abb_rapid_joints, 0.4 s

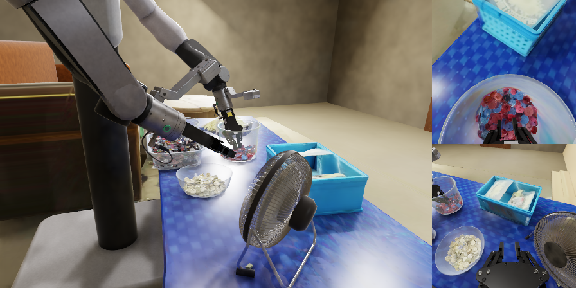R joints -46 59 -19 -92 44 -26 -4, 259 -341 173, 79 24 -56, 28 -96 -2, 22. L joints -41 11 87 -39 -38 21 -19, 439 41 40, 20 -35 -92, -87 -50 0, 22. Camera 60 -903 396, 28 90 -33, 95 -30 0
T_ROB_R: MoveAbsJ [-45.8,58.6,-19.2,-92.2,44.4,-25.8,-4.2], vmax, fine, tool0;
T_ROB_R: g_MoveTo 21.8;
T_ROB_L: MoveAbsJ [-40.5,11.1,87.4,-38.6,-38.1,21.4,-18.9], vmax, fine, tool0;
T_ROB_L: g_MoveTo 22.5;

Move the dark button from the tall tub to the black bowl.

T_ROB_R: g_MoveTo 20.9;
T_ROB_L: MoveAbsJ [-41.5,9.7,87.2,-38.7,-38.2,22.8,-18.7], vmax, fine, tool0;
T_ROB_L: g_MoveTo 23.9;
